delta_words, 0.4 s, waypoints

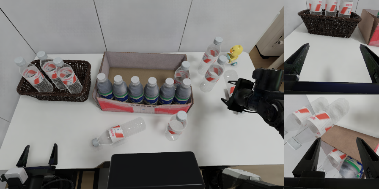R 321 545 324, -10 73 68, -26 64 -72, 62. L -350 595 126, -5 2 100, 100 -6 5, 92. Camera 708, 0 87 49, 100 0 0

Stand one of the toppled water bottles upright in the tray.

R right 72 down 51 near 31 tipnear 11 cw 37 tipleft 25 open 4
